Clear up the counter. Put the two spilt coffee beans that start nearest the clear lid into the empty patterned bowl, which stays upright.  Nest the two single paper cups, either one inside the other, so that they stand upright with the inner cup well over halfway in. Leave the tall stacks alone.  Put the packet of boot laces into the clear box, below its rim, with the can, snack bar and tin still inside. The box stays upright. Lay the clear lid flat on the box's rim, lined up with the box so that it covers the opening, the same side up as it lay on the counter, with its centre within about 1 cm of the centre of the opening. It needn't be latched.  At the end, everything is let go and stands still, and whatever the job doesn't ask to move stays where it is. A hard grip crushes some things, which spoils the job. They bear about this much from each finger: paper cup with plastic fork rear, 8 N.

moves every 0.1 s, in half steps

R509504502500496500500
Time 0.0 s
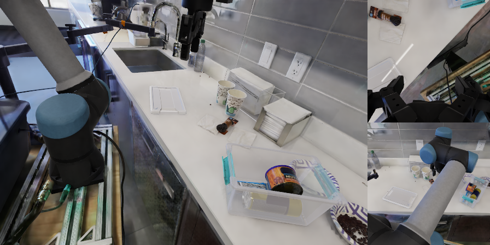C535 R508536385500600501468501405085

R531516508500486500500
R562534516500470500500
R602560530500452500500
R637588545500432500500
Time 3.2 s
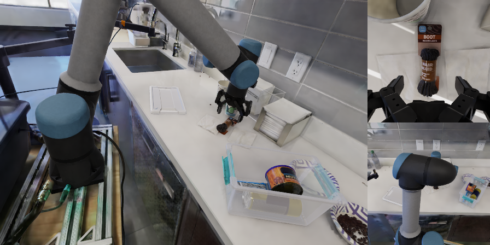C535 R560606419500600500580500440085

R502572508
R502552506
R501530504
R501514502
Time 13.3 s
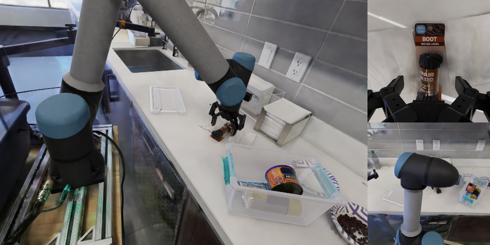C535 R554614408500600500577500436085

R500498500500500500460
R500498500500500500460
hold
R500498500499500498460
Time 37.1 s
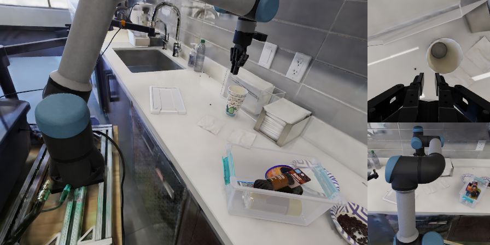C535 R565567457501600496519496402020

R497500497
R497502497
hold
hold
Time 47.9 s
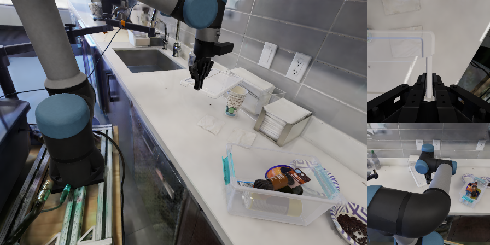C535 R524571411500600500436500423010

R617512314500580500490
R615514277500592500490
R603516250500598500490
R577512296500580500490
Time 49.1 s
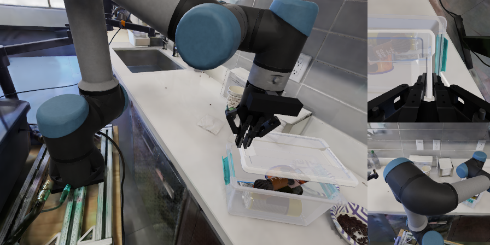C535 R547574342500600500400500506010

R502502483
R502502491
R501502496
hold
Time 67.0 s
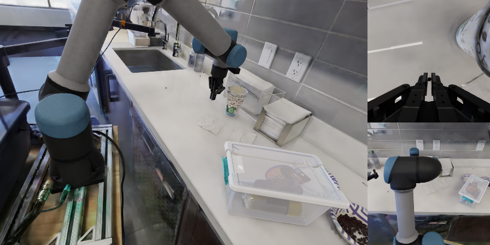C535 R548602461498600500531501405007

R469374386497548513493
R468374382497550513493
R470386390497546513493
R470398400497542511493
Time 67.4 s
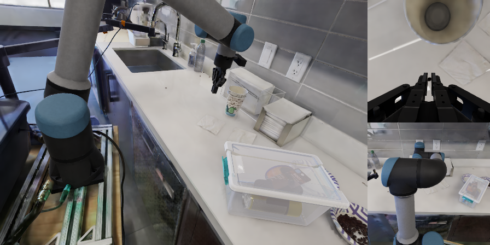C535 R545587447493600500512501401007

R478428429498530509493
R485456452500520506493
R491476474499512504493
R494490485501506502493
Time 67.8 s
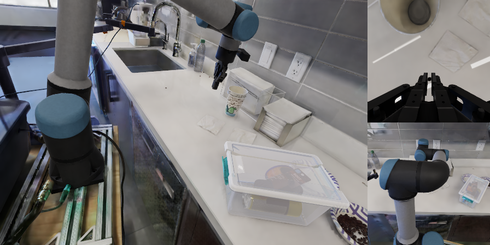C535 R543580441490600500503501400007

R496498493
R496500495
R497502497
hold
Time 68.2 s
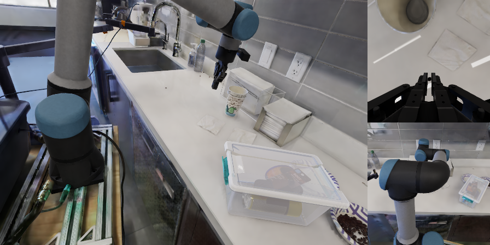C535 R543579440490599501501501400007

hold
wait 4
R528502488
R594506451498504501493
R689518388499508502493
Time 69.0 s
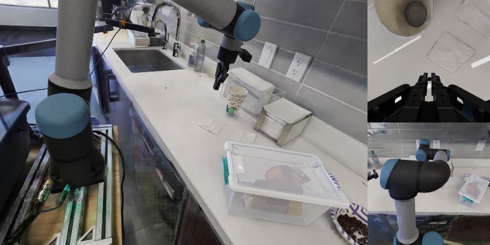C535 R547580438490599501501501400007

R676518393499508502493
R745532320499510502493
R692528352499508502493
R741544274499510502493
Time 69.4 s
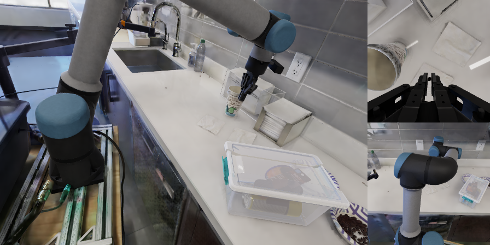C535 R572582421489599501497501400007

R684538317499508502493
R717556241499512504493
R663546293499508504493
R676560234499510504493
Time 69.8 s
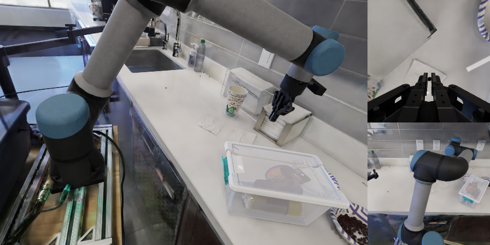C535 R596587395488599501493500400007

R626548293499508504493
R621556270499508504493
R594550298501508504493
R566540349501506504493
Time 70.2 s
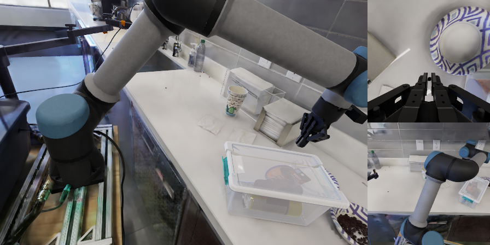C535 R611593369487599501489500401007

R541528400
R522518444
R511512472
R505510486
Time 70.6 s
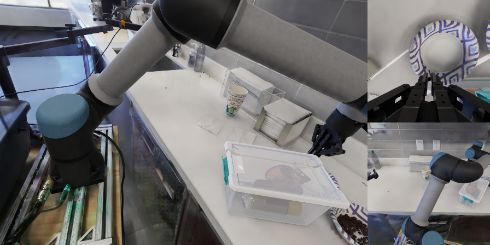C535 R615595359487599502488500401007

R502506493
R499504498
hold
R499500504
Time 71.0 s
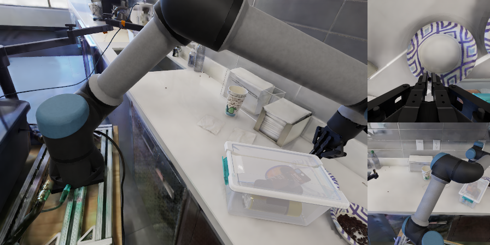C535 R615596359486599502488500401007

R499498504
R499498504
R499498504
R499498504
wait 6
R510528485
R530586457
R538618442
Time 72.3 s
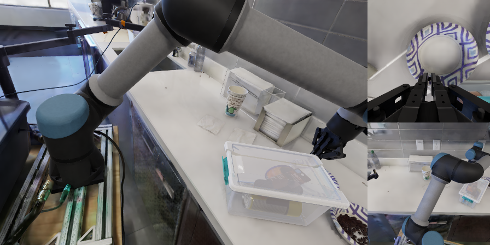C535 R616599358486599502488500401007

R533608447
R524580460
R514550475
R508528485
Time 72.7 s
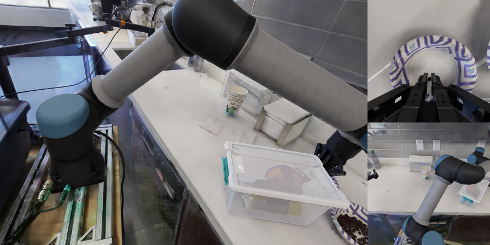C535 R620609353486599502488500401007

R504518491
R502512493
R502508493
R501506496
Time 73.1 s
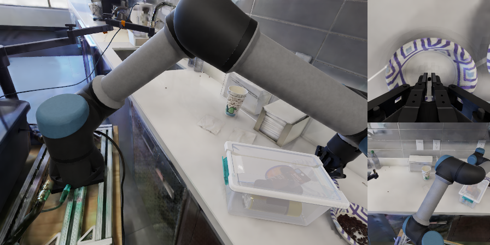C535 R620611352486599502488500401007

hold
hold
hold
hold
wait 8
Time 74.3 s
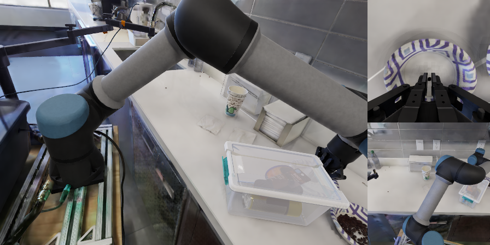C535 R620611352486599502488500401007

R501496502500500500514
R501494502500500500513
R501470502500500500513
R501446502499500498513
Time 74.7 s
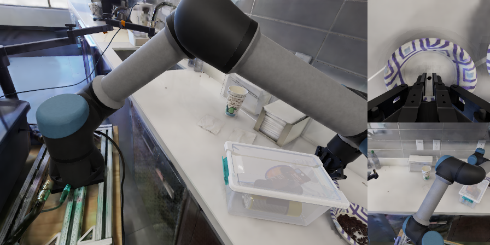C535 R620610352486599502488500401016

R492412510500502500509
R483384521501506502500
R466370541502516508500
R451366557503526512500
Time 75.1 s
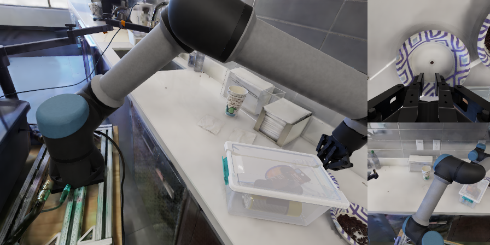C535 R618599354484599503485500401020

R447380562504530513500
R447394562504532513500
R461424548503524510500
R476450532502516508500
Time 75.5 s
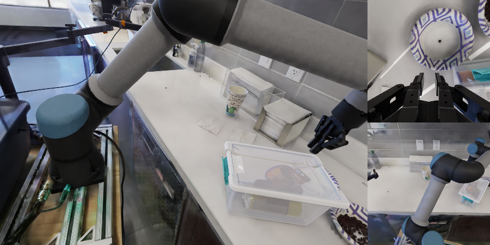C535 R612586361479598506473500404020

R486470518501508504500
R494482510
R499490504
R501492502
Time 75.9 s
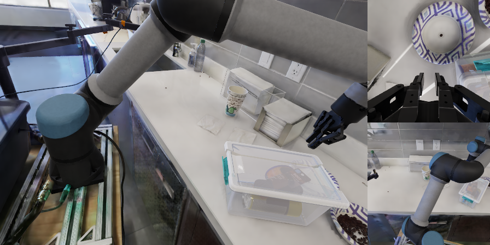C535 R610584363478597507471500404020

R502494501
hold
hold
hold
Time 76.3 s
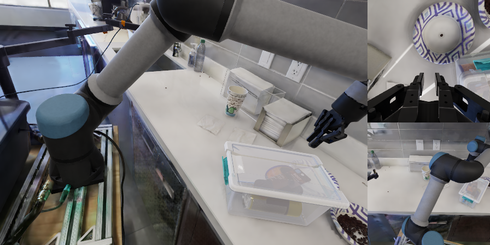C535 R611583363478597507471500404020

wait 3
R493500521
R478490577502504499500
R449478659502506499500
R404464753502510499500
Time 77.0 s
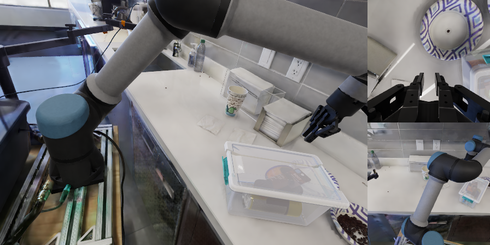C535 R608582371479597508470501405020

R412468723502508499500
R366460780502510501500
R392470710502508501500
R337462765503510503500
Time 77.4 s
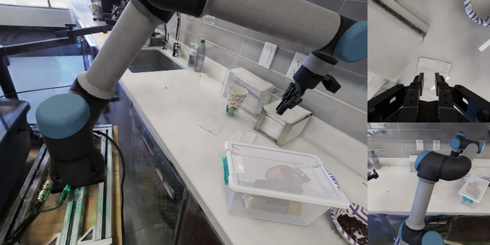C535 R595577402479597509466502406020

R367472703501508502500
R304466753501512504500
R343474691501508504500
R279470729502510506500
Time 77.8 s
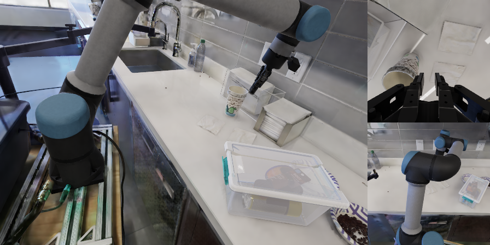C535 R576573429479597511462502407020

R325478671502508506500
R267474695502510508500
R320482643502508506500
R275480653502510508500
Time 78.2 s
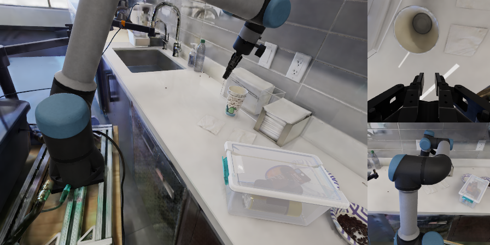C535 R552569452477596513459502409020

R327486610502506506500
R299486614500508508500
R300488601500506508500
R323490582500506508500
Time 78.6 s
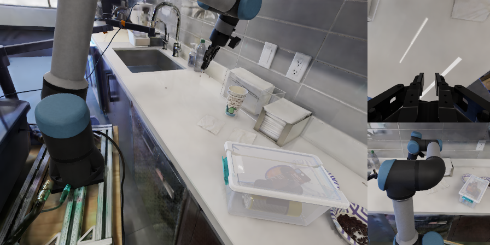C535 R529567466474596514456501410020

R370494556500504506500
R418498533
R455500517
R477502506
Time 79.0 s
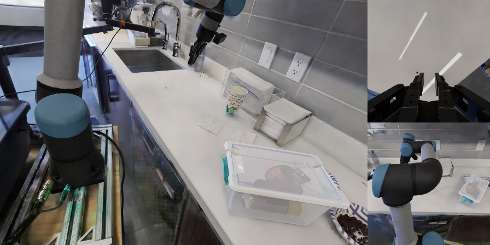C535 R517566471473595514455500411020

R490502501
R496504499
hold
hold
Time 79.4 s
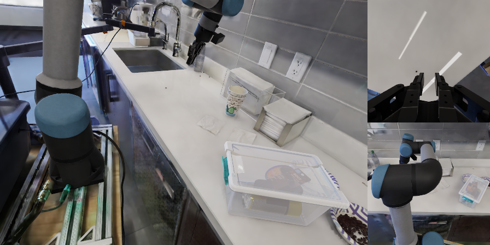C535 R515567471472595514455500411020

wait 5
R497520518
R475570561
R439640616
R390710665
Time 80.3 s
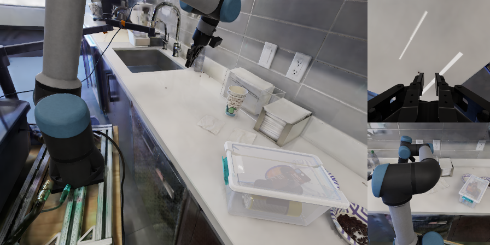C535 R513574478473595514455500411020

R398684642
R365710649
R392654604
R376662600
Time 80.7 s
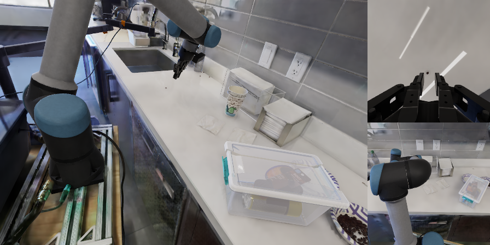C535 R500597495473595514455501411020

R387638579
R412604557
R439570535
R464540518
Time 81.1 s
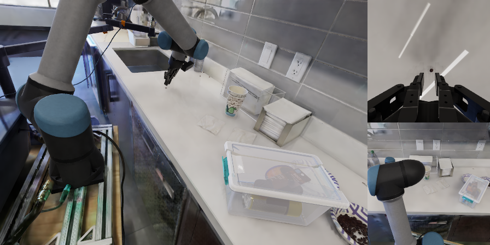C535 R490610503473595514455501411020

R479522508
R487512504
R492508500
R496504499
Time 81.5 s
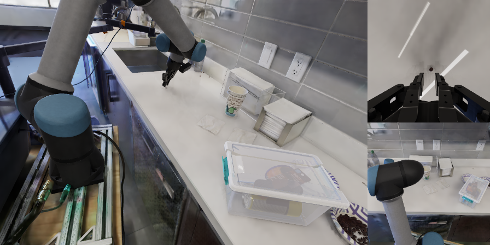C535 R487612504473595514455500411020

hold
hold
R502496499
R504496499
R504496499
R504496499
R504496501
R502496501
R502496501
R502496501
R502496501
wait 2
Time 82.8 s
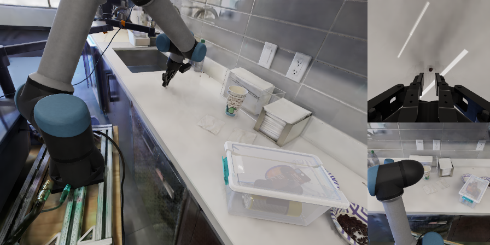C535 R488612503472595514455500411020

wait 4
R499504498
R499506498
R499508498
R499508496
R499510496
R498512494
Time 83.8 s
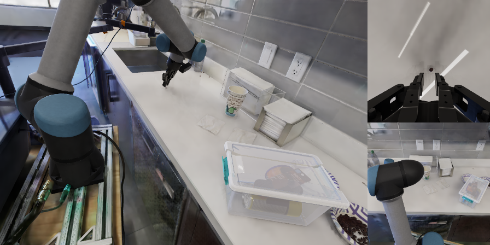C535 R488612503473595514455501411020

R498514494
R499514496
R499514496
R497514497
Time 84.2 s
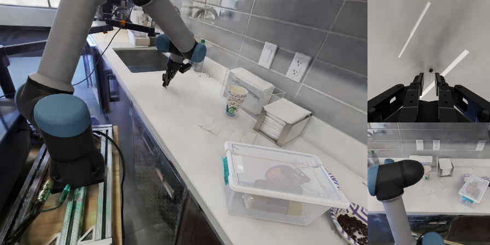C535 R488612503473595515455501411020

R497514497
R497516497
R497516497
R497516497
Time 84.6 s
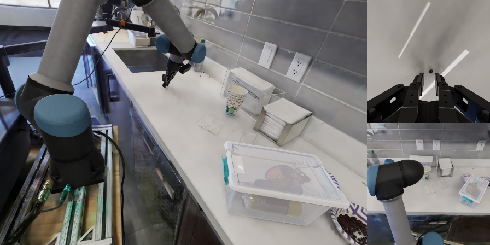C535 R488613503473595515455501411020

R497514497
R497510497
R498510499
R499508498
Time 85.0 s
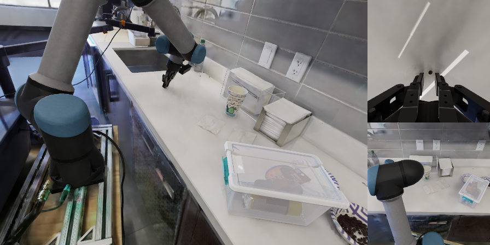C535 R488614503473595514455501411020

R499508498
R499506498
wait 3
R499498498
R499496498
R499496498
R499496498
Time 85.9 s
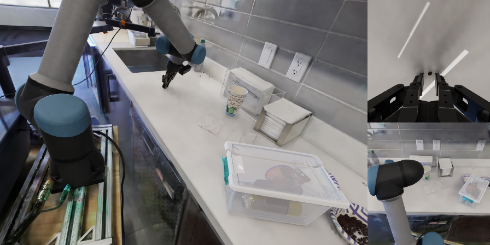C535 R488614503472595514455500411020

R499496498500500500480
R499496498500500500480
R499496498500500500480
hold
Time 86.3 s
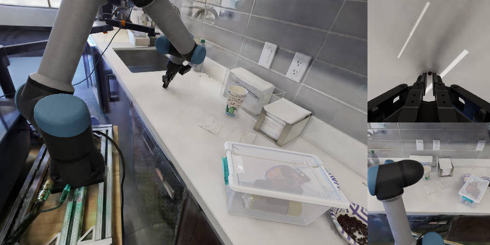C535 R488614503472595514455500411009

R499498498500500500489
R499498498500500500494
R499498498500500500494
R499498498500500500494
R499498498
R499496498
R499498498
R499498498
R499496498
R499496498
R504472491
R505448482
R515418456497498497494
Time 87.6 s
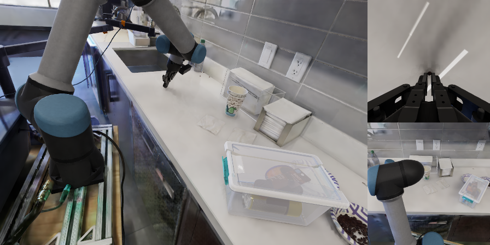C535 R488612502472595514455500411006

R524392435496496493494
R532376414495496489494
R536368399494494487494
R539364392496494487494
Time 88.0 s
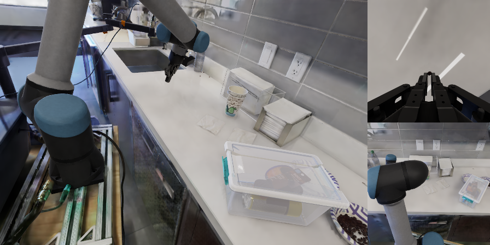C535 R491599493475596511457499410006

R540364387496492487494
R530394413497494488494
R529394411497494488494
R531392409497494488494
